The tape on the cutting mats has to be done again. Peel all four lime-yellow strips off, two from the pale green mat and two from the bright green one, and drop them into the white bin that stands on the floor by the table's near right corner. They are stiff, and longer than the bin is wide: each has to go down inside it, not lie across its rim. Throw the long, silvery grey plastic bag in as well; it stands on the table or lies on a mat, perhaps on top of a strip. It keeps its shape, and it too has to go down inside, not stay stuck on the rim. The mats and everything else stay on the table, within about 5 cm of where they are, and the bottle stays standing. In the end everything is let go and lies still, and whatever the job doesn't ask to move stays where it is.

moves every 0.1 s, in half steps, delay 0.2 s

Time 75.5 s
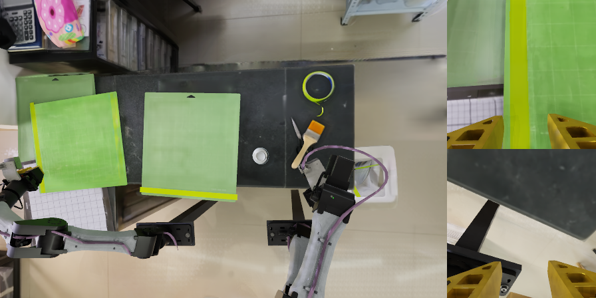C601 R526744217502600491587502548035 L275756231493582557599498515033

R402502498512480519500
R413504496510482519500
R409504495512482521500
R407506495514480521500
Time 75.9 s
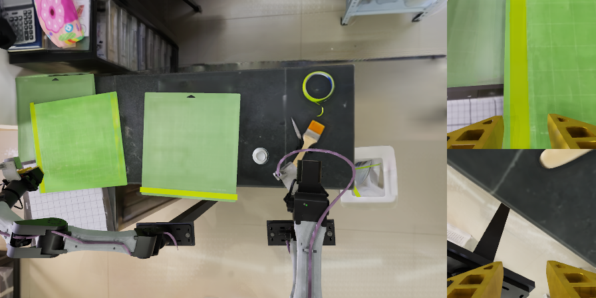C601 R512744216499600497576503565034 L275756231493582557599498515033

R413506496512482521500
R411506498512482523500
R406508499511480525500
R408508499511480525500
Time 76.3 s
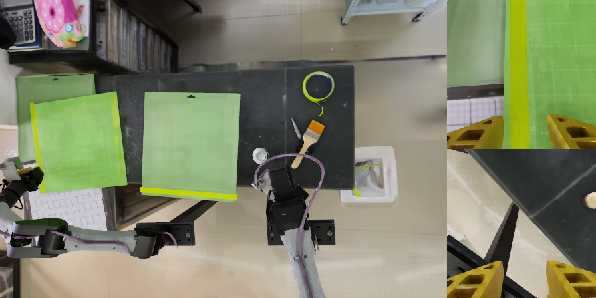C601 R500745214494600500564504577034 L275756231493582557599498515033

R402506500512482529495
R400506502512484529495
R392506500512480531500
R387506501510482533500
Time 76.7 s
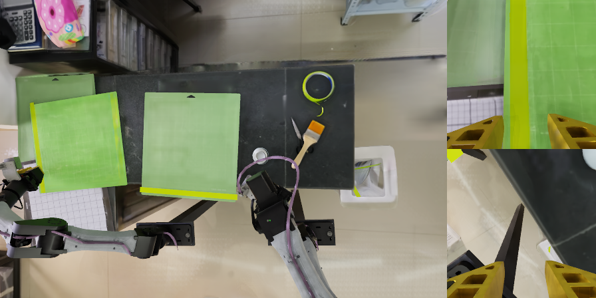C601 R488747212487599503551504586031 L275756231493582557599498515033

R387506503510484533500
R385504505509486535500
R403500506508490530500
R401498506508490532500
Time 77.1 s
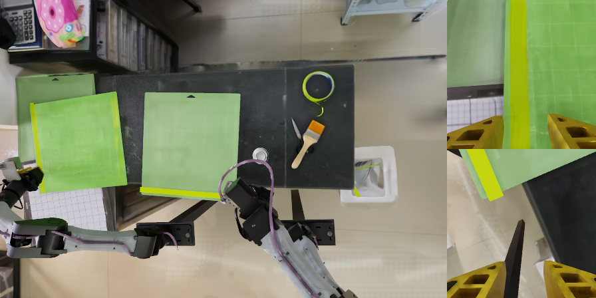C601 R474749211478598504537504593029 L275756231493582557599498515033

R397496505507488534500
R385496501507486536500
R400494502505490534500
R396488501505488536500
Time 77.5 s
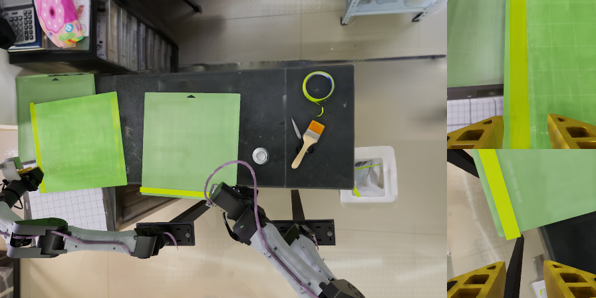C601 R462750211470595506529503596029 L275756231493582557599498515033

R389482501506486538500
R380480499508482540500
R394474500506486538500
R393468504506486542500
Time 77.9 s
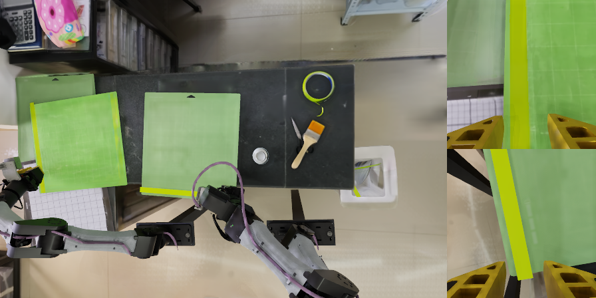C601 R451753210462592505521503598029 L275756231493582557599498515033

R394464507506484542500
R395466505506482542500
R403466502506482538500
R416464503507484536500
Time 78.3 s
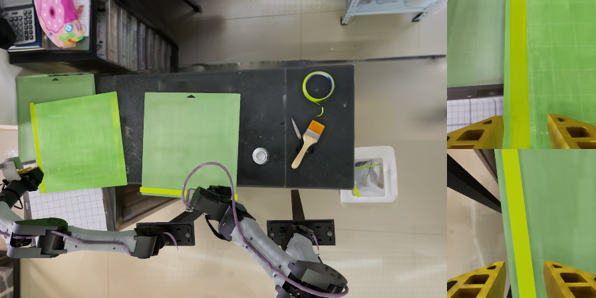C601 R441754210453588504514503599029 L275756231493582557599498515033

R430470502506488532500
R440476502504490527500
R451484500503492525500
R457490499501492523500
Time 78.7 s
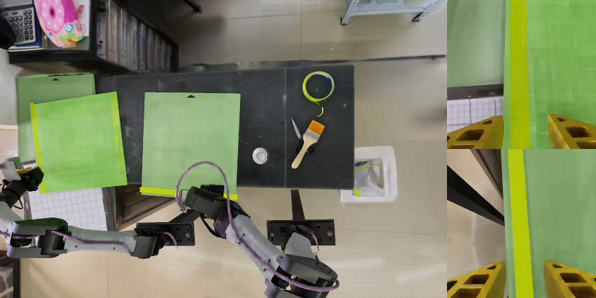C601 R434754210446584503509502600029 L275756231493582557599498515033

R462492496502492521500
R469498493500492518500
R471500492501492516500
R473496492499492516500
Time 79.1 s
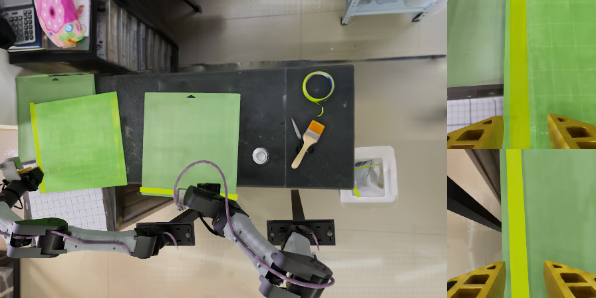C601 R431755211443582504508500600029 L275756231493582557599498515033

R475490493499492516500
R477486493499494516500
R479486492499494514500
R481486492499494514500
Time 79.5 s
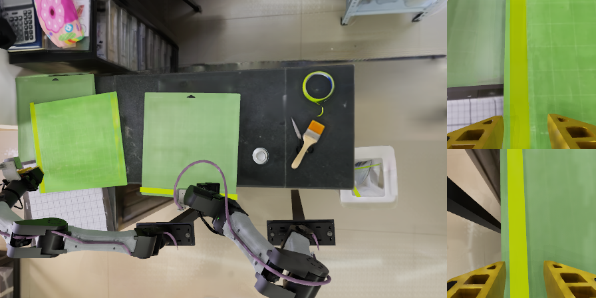C601 R430757211442581504506500600029 L275756231493582557599498515033

R481486492499496514500
R483488494498496512500
R487488495498498508500
R490490498499498506500
